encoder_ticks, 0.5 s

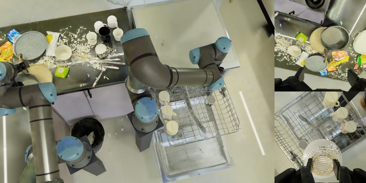R joints -10 -90 124 -125 -90 -49, 60 -650 116, 0 0 -100, 77 64 0, 44. L joints 72 -126 112 -104 -82 -15, 379 266 428, 48 0 -88, 0 100 0, 88. Camera -331 16 1489, 32 -17 -93, -47 -89 0
1936,1024,3461,627,1021,1496,44,2870,613,3325,860,1113,1877,88

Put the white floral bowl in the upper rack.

1846,1029,3464,620,1020,1406,4,2870,613,3325,860,1113,1877,88
